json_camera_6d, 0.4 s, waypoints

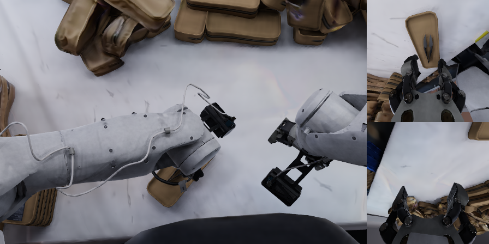R 237 58 908, 1 24 97, -77 -62 16, 105. L 1 91 948, 0 25 97, 64 74 -20, 47. Camera 1051, 0 -25 -97
{"right": {"position": [0.237, 0.058, 0.908], "rotation": [-0.643, 0.745, -0.178, -0.766, -0.622, 0.164], "gripper": 0.105}, "left": {"position": [0.001, 0.091, 0.948], "rotation": [0.769, -0.618, 0.162, 0.639, 0.744, -0.196], "gripper": 0.047}}

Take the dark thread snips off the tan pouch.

{"right": {"position": [0.237, 0.058, 0.908], "rotation": [-0.644, 0.744, -0.178, -0.765, -0.623, 0.164], "gripper": 0.106}, "left": {"position": [0.006, 0.103, 1.001], "rotation": [0.763, -0.625, 0.163, 0.646, 0.738, -0.196], "gripper": 0.046}}
